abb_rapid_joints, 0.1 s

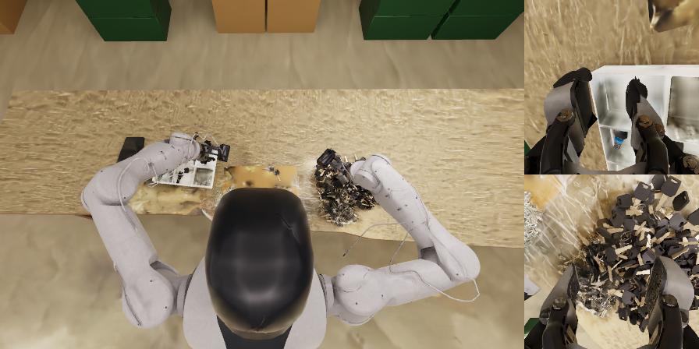R joints -16 -13 18 -111 -11 -14 66, 410 -301 152, 26 26 -93, 75 -66 3, 68. L joints -22 -59 53 -76 45 -25 1, 540 207 77, 30 -32 -90, -91 19 -37, 30. Camera 68 -20 1160, 33 1 -94, 0 -100 -1
T_ROB_R: MoveAbsJ [-15.7,-13.0,17.8,-110.8,-10.8,-14.1,66.0], vmax, fine, tool0;
T_ROB_R: g_MoveTo 68.3;
T_ROB_L: MoveAbsJ [-21.5,-58.8,53.3,-76.4,44.7,-24.9,1.2], vmax, fine, tool0;
T_ROB_L: g_MoveTo 30.5;

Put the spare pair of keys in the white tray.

T_ROB_R: g_MoveTo 68.0;
T_ROB_L: MoveAbsJ [-20.2,-62.1,49.7,-76.4,39.6,-27.3,-4.7], vmax, fine, tool0;
T_ROB_L: g_MoveTo 29.9;
